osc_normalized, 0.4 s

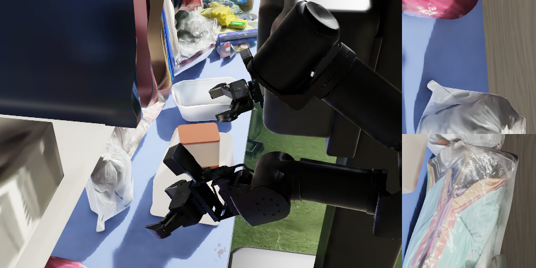R 193 -177 150, 91 27 -32, 28 -96 0, 107. L 255 227 146, 81 -13 -57, -15 -99 0, 107. Camera 44 969 957, 12 -78 -61, -99 -15 0

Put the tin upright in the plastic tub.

[-0.233, 0.273, -0.019, 0.064, -0.215, 0.127, -1.00, 0.000, 0.000, 0.000, 0.000, 0.000, 0.000, -1.00]
